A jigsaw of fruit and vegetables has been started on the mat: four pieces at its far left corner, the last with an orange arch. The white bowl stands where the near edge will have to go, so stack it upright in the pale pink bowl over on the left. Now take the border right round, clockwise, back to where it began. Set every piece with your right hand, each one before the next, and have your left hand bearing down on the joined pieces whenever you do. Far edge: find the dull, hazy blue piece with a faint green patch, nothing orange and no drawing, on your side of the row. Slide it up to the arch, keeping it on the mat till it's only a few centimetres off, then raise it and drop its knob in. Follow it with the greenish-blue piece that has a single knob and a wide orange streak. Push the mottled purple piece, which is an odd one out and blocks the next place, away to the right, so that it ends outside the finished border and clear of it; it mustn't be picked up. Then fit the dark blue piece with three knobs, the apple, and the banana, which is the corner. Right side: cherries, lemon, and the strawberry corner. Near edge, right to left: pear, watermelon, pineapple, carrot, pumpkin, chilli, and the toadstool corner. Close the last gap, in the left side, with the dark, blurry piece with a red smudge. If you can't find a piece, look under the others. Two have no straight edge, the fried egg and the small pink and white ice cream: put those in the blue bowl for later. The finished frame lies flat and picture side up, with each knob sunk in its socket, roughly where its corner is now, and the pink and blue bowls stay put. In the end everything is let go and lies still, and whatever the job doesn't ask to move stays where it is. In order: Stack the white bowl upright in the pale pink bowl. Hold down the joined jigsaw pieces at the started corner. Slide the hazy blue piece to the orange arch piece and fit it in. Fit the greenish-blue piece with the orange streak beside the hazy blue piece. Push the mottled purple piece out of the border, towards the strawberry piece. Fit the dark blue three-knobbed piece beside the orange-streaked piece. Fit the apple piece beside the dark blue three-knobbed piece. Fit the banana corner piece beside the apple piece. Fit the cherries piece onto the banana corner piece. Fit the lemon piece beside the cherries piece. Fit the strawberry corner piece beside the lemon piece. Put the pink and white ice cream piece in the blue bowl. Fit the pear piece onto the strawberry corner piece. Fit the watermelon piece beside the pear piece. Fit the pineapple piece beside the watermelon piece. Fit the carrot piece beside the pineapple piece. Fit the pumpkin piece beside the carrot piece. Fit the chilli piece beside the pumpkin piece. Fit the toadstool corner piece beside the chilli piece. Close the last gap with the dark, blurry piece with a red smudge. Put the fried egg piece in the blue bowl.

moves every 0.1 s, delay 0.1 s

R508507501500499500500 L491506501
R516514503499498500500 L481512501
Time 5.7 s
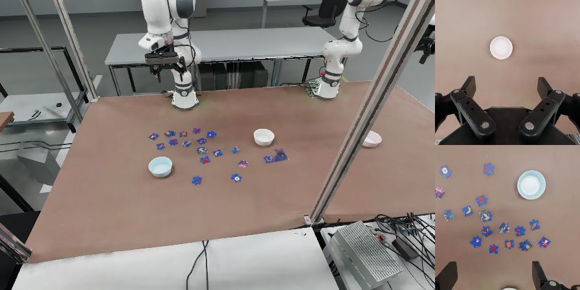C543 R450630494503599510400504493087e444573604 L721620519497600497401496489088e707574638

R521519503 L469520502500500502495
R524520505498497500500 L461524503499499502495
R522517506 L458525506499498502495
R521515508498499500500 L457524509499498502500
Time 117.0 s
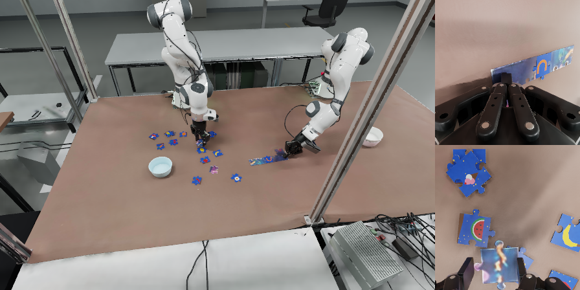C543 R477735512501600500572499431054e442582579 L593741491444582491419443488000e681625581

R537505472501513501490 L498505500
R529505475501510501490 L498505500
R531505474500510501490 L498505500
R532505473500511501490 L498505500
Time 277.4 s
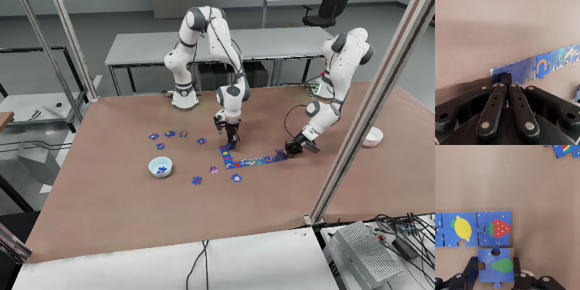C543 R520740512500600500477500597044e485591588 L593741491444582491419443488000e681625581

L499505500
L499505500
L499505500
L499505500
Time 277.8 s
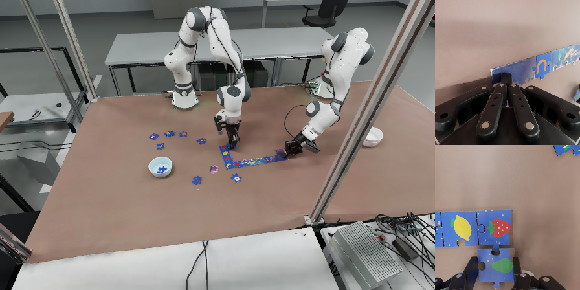C543 R520741512500600500478500598044e486591588 L593741491444582491419443488000e681625581

L499505500
R500501500 L499505500
R500503500 L499505500
R500505500 L499505500
R500507500 L499505500
R500506499 L499505500
R499504497 L499505500
R499502496 L499505500
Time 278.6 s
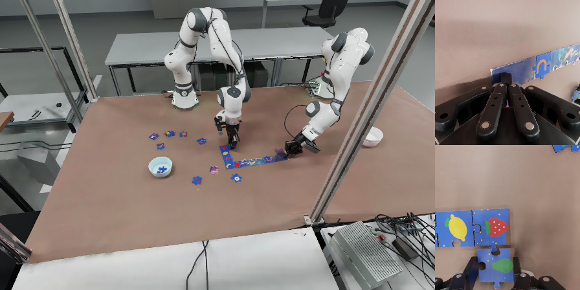C543 R521742513500600501478499598044e486592588 L593741491444582491419443488000e681625581

R499501496 L499505500
R499500496 L499505500
R499500497 L499505500
R499500497 L499505500
R499500497 L499505500
R499501497 L499505500
R499501498 L499505500
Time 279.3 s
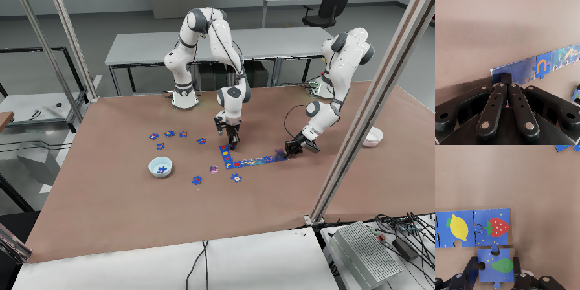C543 R521742512500600500478500598044e487592587 L593741491444582491419443488000e681625581

L499505500
L499505500
L499505500
L499505500
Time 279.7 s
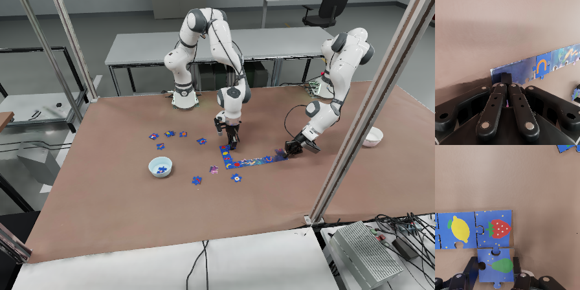C543 R520742512500600500478500598044e487592587 L593741491444582491419443488000e681625581

L499505500
R500500500500500500514 L499505500
R500500500500500500509 L499505500
R500500500500500500509 L499505500
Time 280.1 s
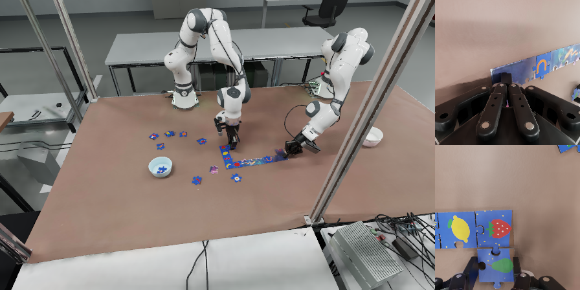C543 R520742512500600500478500597049e487592587 L593741491444582491419443488000e681625581

R500500500 L499505500
L499505500
L499505500
L499505500
L499505500
L499505500
L499505500
R491491503500498500500 L499505500
R483483505500495500500 L499505500
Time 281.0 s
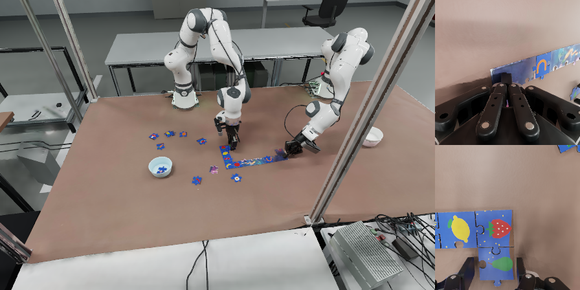C543 R520742512500600500477500597053e486592587 L593741491444582491419443488000e681625581

R469481509500492500505 L499505500
R456479515500489500505 L499505500
R450480521500488500505 L499505500
R446482524501488500500 L499505500
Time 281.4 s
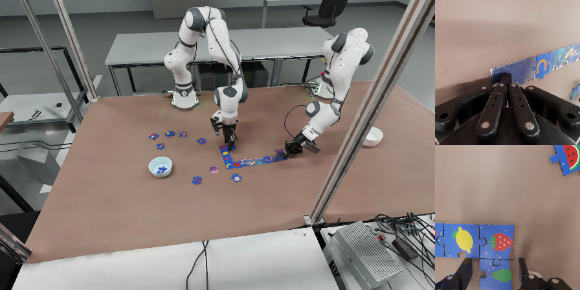C543 R514741511500600499470501595058e483590587 L593741491444582491419443488000e681625581

R446485526501487500500 L499505500
R448487526500487500500 L499505500
R449491526500486500508 L499505500
R452493526500487500508 L499505500
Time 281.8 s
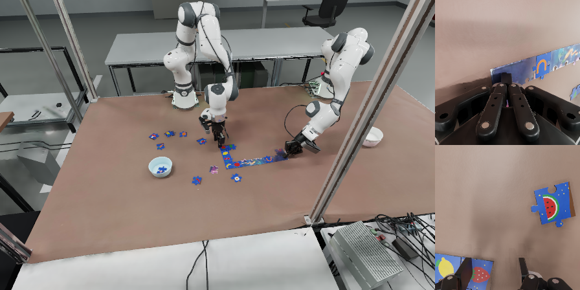C543 R499739515500600500459500591058e476585588 L593741491444582491419443488000e681625581

R456494524500488500507 L499505500
R468493520500491500500 L499505500
R474494518500492500500 L499505500
R479495516500493500500 L499505500
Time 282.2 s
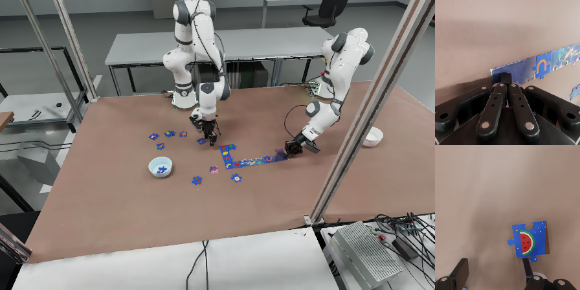C543 R487740519499600500450500586066e471583588 L593741491444582491419443488000e681625581

R480496516500493500500 L499505500
R482496515500494499500 L499505500
R485495514500495499500 L499505500
R491494513500496499500 L499505500
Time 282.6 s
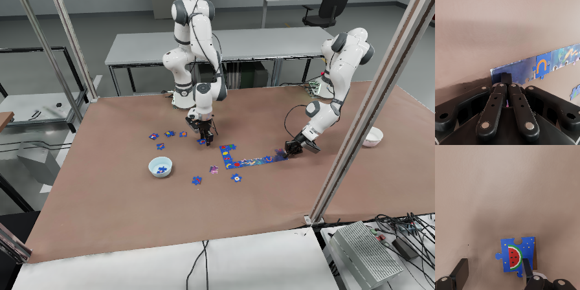C543 R482741520498600500445500583066e469583588 L593741491444582491419443488000e681625581

R493493513501497498500 L499505500
R494493513500497498500 L499505500
R492494513500497498500 L499505500
R491494514500497498500 L499505500
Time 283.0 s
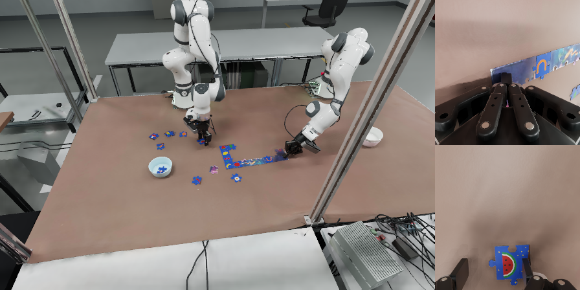C543 R479742521498600500442499582066e468582587 L593741491444582491419443488000e681625581

R493494514 L499505500
R497493513 L499505500
R500492512 L499505500
R502492511 L499505500
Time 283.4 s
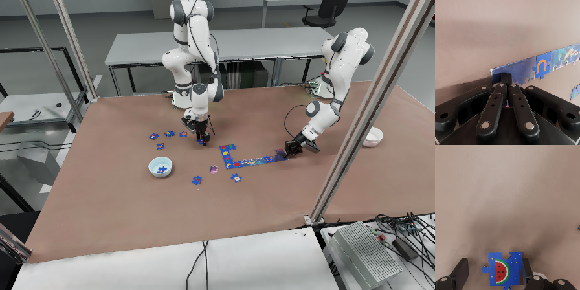C543 R477742521498600500441499580066e468582587 L593741491444582491419443488000e681625581

R502492511 L499505500
R501492511 L499505500
R501492509 L499505500
R500493507 L499505500
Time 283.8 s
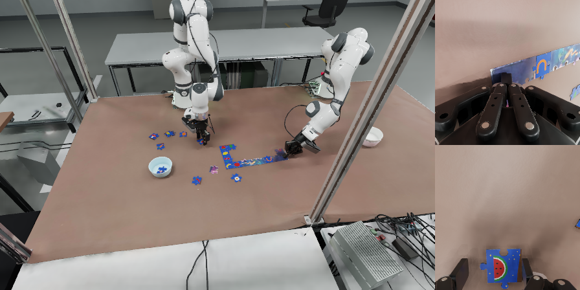C543 R477742522498600500440499580066e467582588 L593741491444582491419443488000e681625581

R500495503 L499505500
L499505500
L499505500
R499503499 L499505500
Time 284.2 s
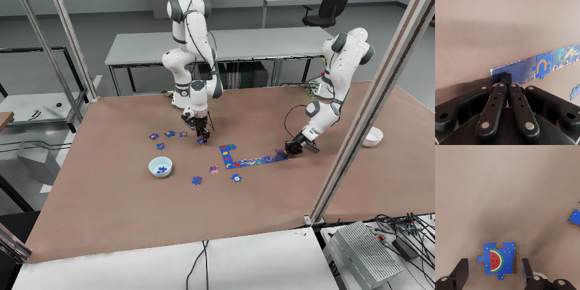C543 R477739524501600500441501580066e464580590 L593741491444582491419443488000e681625581

R499503499 L499505500
R499503499 L499505500
R499503499 L499505500
R499503499 L499505500
R499503499 L499505500
R499503499 L499505500
R499503499 L499505500
R500503498 L499505500
R500502498 L499505500
R501501497 L499505500
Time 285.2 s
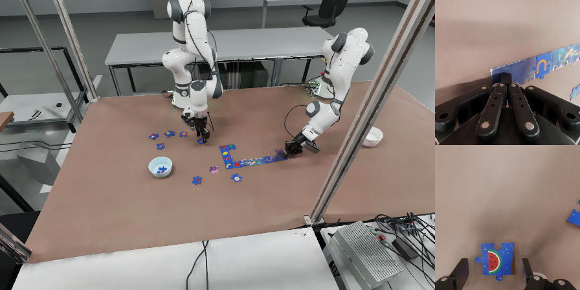C543 R477740525500600500441500580066e464580590 L593741491444582491419443488000e681625581

R501500496 L499505500
R501500496 L499505500
R501500497 L499505500
L499505500
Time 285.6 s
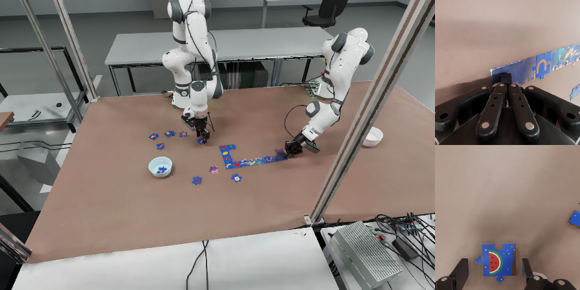C543 R477740524500600500440500580066e465580590 L593741491444582491419443488000e681625581

L499505500
L499505500
L499505500
L499505500
R500501500 L499505500
R500503500 L499505500
R500505500 L499505500
R500507500 L499505500
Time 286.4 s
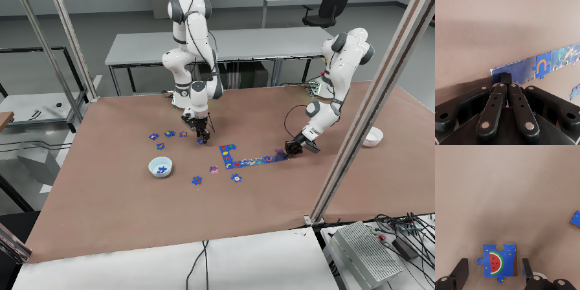C543 R477741524500600500440500580066e465581589 L593741491444582491419443488000e681625581

R499507499 L499505500
R499507499 L499505500
R499506498 L499505500
R500505498 L499505500
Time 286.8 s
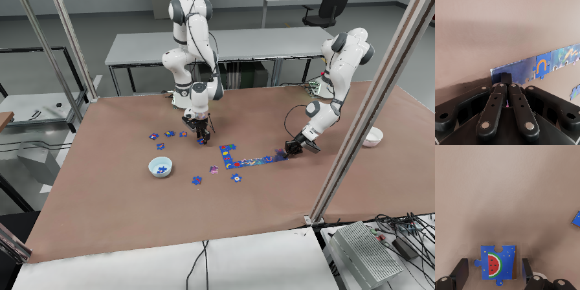C543 R477742525499600500440499580066e466582588 L593741491444582491419443488000e681625581

R500503498 L499505500
R500502498 L499505500
L499505500
L499505500
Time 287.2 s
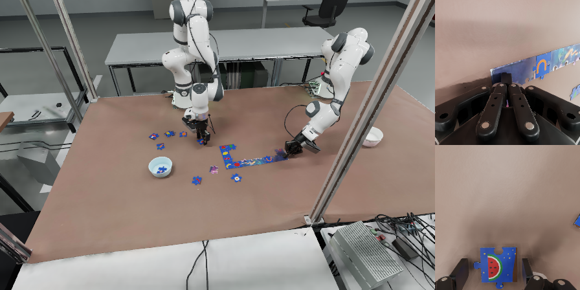C543 R477744524499600500440499580066e467582587 L593741492444582491419443488000e681625581

L499505500
L499505500
L499505500
L499505500
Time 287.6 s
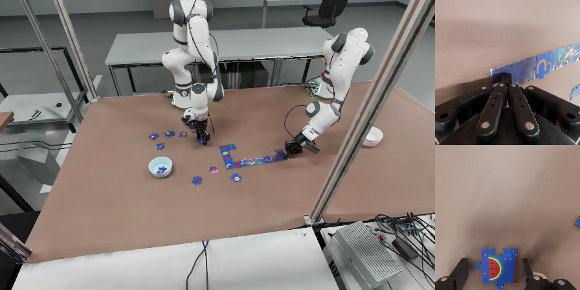C543 R477744524500600500440500580066e467582587 L593741492444582491419443488000e681625581

L499505500
L499505500
R500501500500500500495 L499505500
R500500500500500500495 L499505500
R500500500500500500491 L499505500
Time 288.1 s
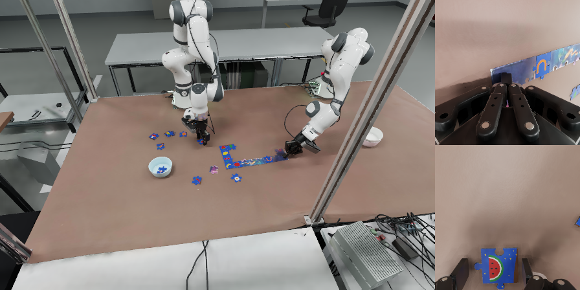C543 R477744524500600500440500580063e467582587 L593741492444582491419443488000e681625581

R500500500500500500495 L499505500
R500500500500500500491 L499505500
R500500500500500500495 L499505500
R500500500500500500487 L499505500
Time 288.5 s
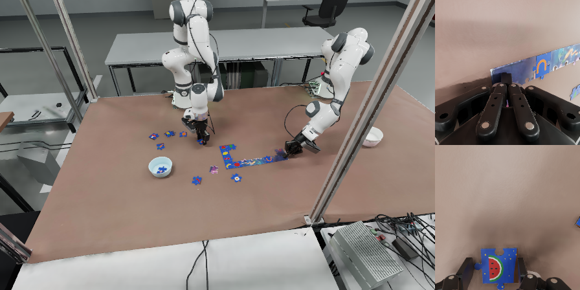C543 R477744524500600500440500580054e467582587 L593741492444582491419443488000e681625581

R500500500500500500490 L499505500
R500500500500500500490 L499505500
R500500500500500500490 L499505500
L499505500
L499505500
L499505500
L499505500
L499505500
L499505500
R505490499500501500490 L499505500
R511480498500502500490 L499505500
R525477496500506500490 L499505500
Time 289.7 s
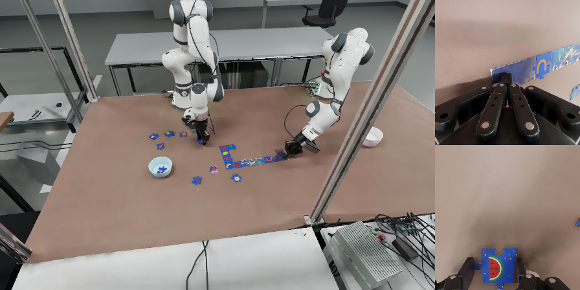C543 R477743523500600499440501580053e467582587 L593741492444582491419443488000e681625581

R538477497501509500490 L499505500
R546478499502510500490 L499505500
R549484499502511500490 L499505500
R547488498502511500490 L499505500
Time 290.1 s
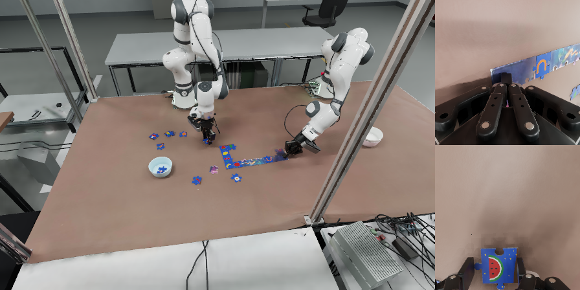C543 R488739520501600498446502584053e469582589 L593741492444582491419443488000e681625581

R544492496502512501490 L499505500
R543496494502512502490 L499505500
R544500493502512503490 L499505500
R545502492502512503490 L499505500
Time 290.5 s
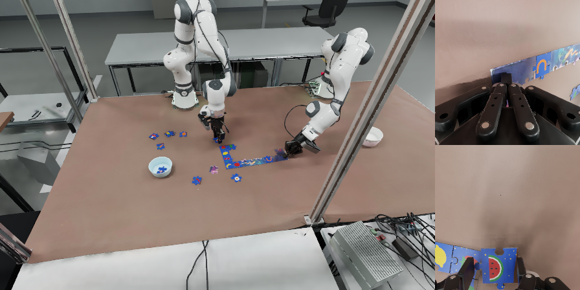C543 R503736519503600499456502590053e473583591 L593741492444582491419443488000e681625581

R545505492501512503490 L499505500
R544506492501512503490 L499505500
R541506493501512503490 L499505500
R530505496502509502490 L499505500
